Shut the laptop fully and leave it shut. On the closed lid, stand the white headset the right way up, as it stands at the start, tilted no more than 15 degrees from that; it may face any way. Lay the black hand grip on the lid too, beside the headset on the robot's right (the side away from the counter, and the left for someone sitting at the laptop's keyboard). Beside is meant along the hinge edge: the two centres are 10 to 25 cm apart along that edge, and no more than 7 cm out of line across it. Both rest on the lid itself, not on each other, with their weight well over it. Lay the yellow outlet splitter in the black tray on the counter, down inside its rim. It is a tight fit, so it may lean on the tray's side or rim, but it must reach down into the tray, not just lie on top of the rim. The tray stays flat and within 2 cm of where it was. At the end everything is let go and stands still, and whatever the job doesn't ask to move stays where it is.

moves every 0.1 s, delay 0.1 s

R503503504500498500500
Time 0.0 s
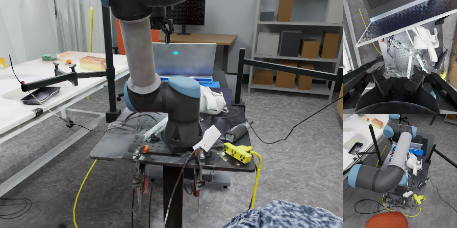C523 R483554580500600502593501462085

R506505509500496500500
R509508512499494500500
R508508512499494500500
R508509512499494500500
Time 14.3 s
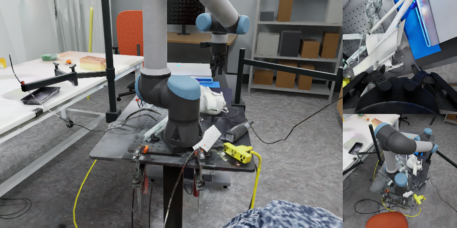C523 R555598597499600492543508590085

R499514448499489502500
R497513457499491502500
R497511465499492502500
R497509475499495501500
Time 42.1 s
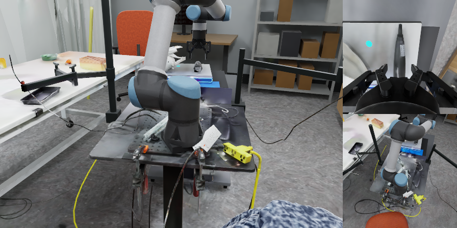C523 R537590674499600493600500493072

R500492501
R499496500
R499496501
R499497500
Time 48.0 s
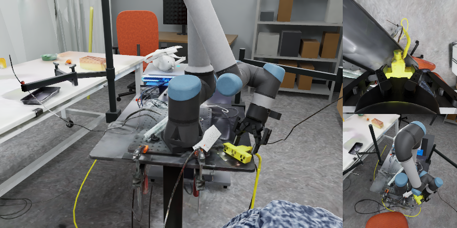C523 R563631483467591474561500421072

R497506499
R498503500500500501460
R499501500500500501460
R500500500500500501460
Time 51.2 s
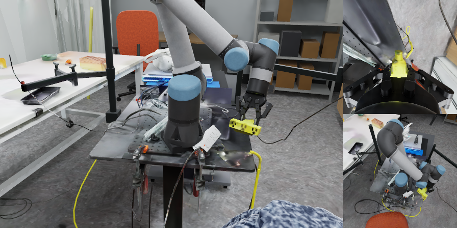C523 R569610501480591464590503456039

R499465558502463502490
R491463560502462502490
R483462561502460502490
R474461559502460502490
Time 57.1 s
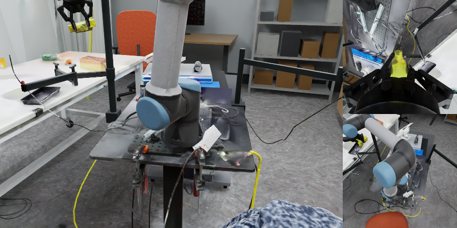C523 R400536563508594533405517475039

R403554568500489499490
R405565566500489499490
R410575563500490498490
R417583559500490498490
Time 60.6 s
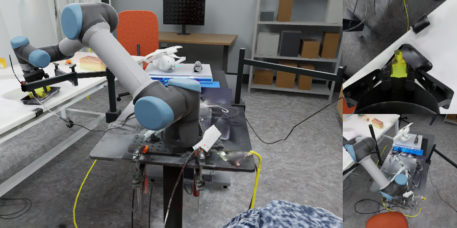C523 R330622611501594535418521447045

R500500499500500500517
R500500499500500500505
hold
hold
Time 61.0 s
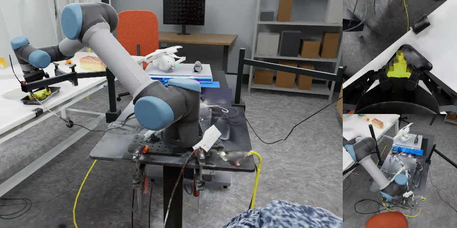C523 R330622611501594535418521447062

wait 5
R500493500
R500487500
R500482500
R499481501
R499480501
R499479501
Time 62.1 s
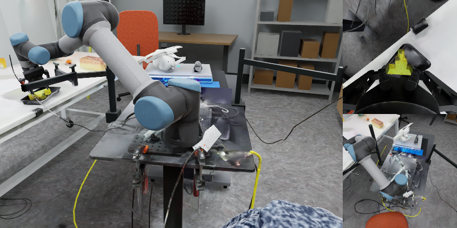C523 R331617610502594535418521447062

R499483501
R499482501500500501523
R499482501500500501523
R499478501500500501521
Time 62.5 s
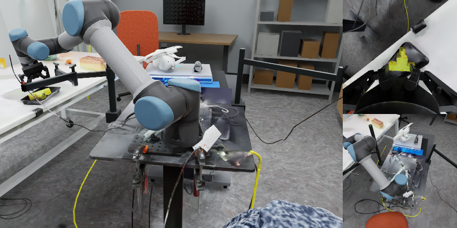C523 R331612610501594535418521447075

R499479502500500500510
R500478501
R500478501
R500482501
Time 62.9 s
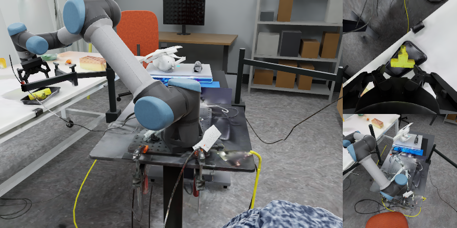C523 R331606610502594535418521447085

R499489502
R499494502
R499495501
R500496501
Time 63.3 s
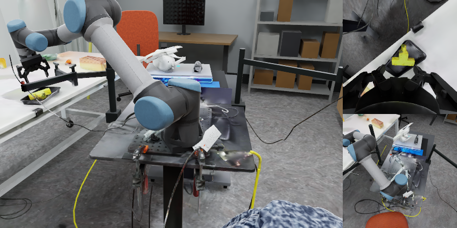C523 R330604610501594535418521447085

R500497501
R500497501
hold
hold
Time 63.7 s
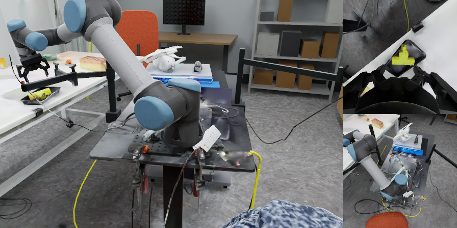C523 R330603611501594535418521447085

hold
hold
hold
hold
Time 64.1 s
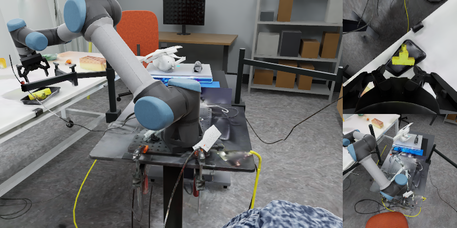C523 R330603611501594535418521447085

hold
hold
hold
hold
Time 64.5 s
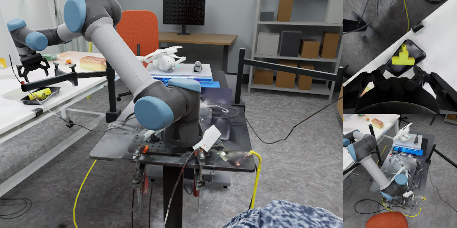C523 R330603611501594535418521447085

hold
hold
hold
hold
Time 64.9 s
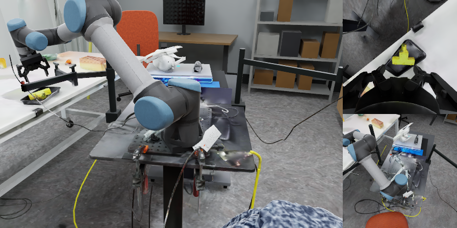C523 R330603611501594535418521447085

done
